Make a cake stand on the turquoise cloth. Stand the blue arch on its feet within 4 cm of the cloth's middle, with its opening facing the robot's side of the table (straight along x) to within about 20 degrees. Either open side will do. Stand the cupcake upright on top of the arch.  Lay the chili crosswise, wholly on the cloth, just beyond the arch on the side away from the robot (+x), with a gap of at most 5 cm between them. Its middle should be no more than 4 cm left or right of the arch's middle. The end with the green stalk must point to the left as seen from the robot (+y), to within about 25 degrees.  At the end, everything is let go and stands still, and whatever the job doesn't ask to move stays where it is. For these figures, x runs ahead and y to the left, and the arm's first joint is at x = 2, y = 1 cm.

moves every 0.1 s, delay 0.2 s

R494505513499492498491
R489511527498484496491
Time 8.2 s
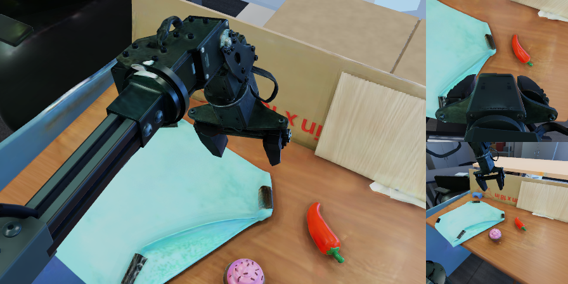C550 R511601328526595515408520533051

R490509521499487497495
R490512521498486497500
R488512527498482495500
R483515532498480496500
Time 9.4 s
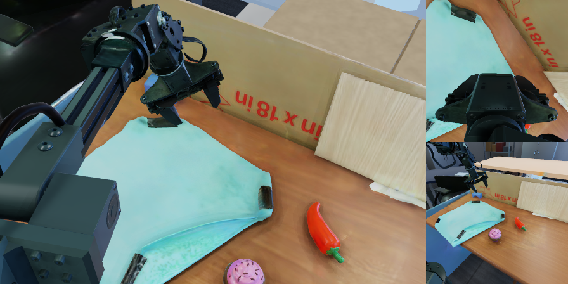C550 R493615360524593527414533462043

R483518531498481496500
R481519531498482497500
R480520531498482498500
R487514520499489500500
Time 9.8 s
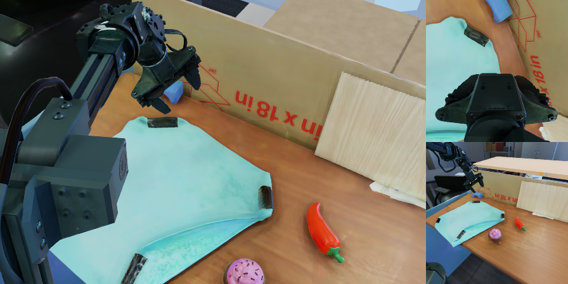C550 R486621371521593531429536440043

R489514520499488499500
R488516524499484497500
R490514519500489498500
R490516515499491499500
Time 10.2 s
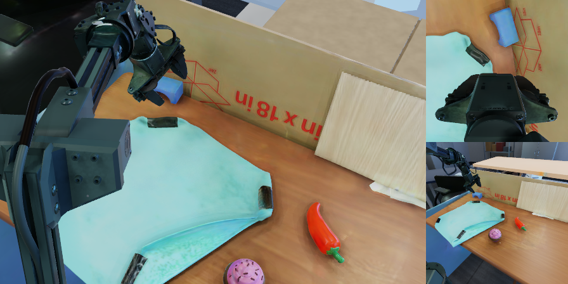C550 R483625379519593533442537428043

R490513517499489498500
R491514518499490498500
R492514513499492499500
R495512509499494499500
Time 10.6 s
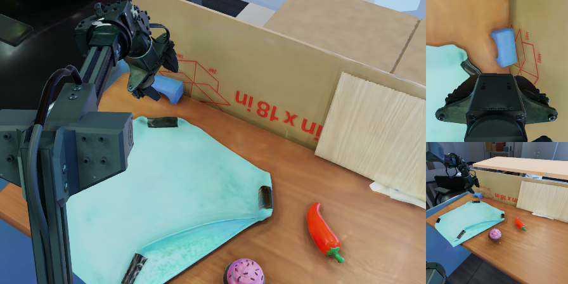C550 R480628384517592535452538421043

R496511508499494499500
R497511508500495499500
R496509507500496500500
R496510507500495500500
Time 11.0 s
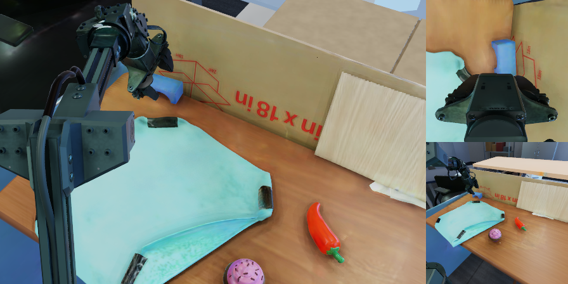C550 R479631387516592535458538417043

R496509507500495499500
R497510506499495499500
R498507505500497499500
R498504503
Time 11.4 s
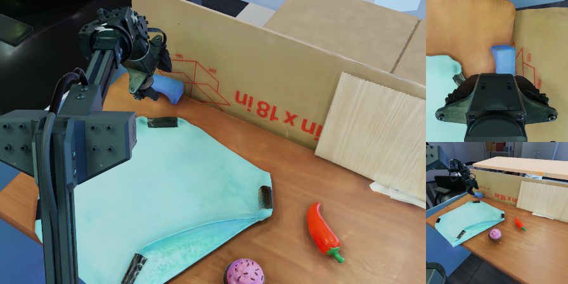C550 R478634389515592535464538415043

R498504502
R498503502
R498503502
R498503502
R498504502
R498504502
R499504502
R499503502
R499504502
R499503501
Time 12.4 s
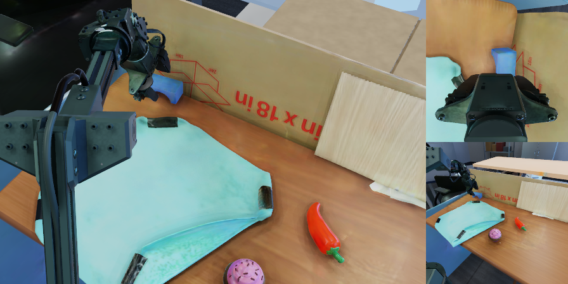C550 R478634389514592535465538415043

hold
hold
hold
R505506502500501501500
